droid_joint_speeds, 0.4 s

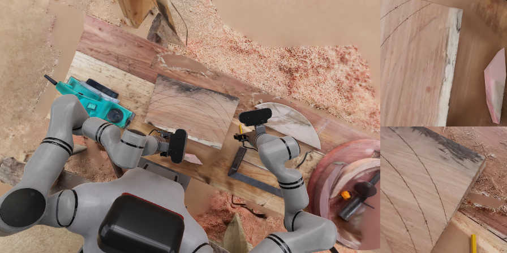R joints 40 82 -118 -89 -116 -92 187, 313 -250 82, 0 0 -100, 57 -82 0, 63. L joints -46 -113 125 115 126 103 -192, 164 9 110, -6 -24 -97, -97 -23 12, 53. Camera 322 -4 920, -8 -4 -100, 39 -92 0

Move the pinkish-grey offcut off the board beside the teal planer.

[0.00, 0.00, 0.00, 0.00, 0.00, 0.00, 0.00, 0.00, -0.13, -0.06, 0.10, -0.12, -0.03, -0.09, -0.02, 0.19]
